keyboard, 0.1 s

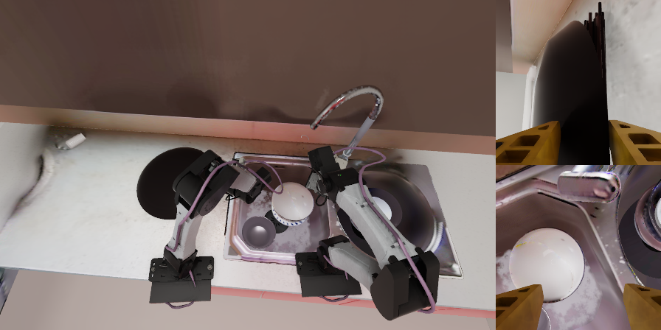R 256 764 392, 23 87 43, 89 0 -46, 56. L -117 848 475, -71 36 60, 47 88 3, 32. Camera 1095, 1 85 53, 100 -1 0

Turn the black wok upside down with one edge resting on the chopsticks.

L> x1
